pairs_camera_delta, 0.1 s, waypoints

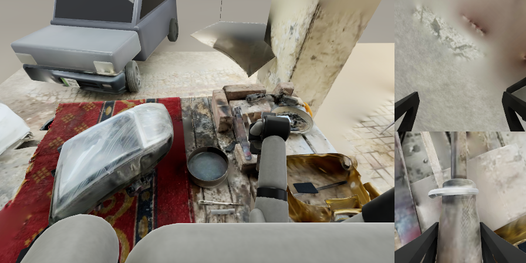R 245 67 712, 23 31 92, 96 10 -27, 43. L -478 576 509, -33 79 52, 71 -16 69, 89. Base. Camera 661, -1 -69 -72

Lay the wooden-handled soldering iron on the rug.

R: position x=-11 y=-29 z=-27 rotation rx=+5.2 ry=-12.8 rz=-7.7 grip=-43 | L: position x=+0 y=+0 z=+0 rotation rx=-0.2 ry=-0.4 rz=+0.6 | base forward=+0 left=+0 turn_left=+0.0
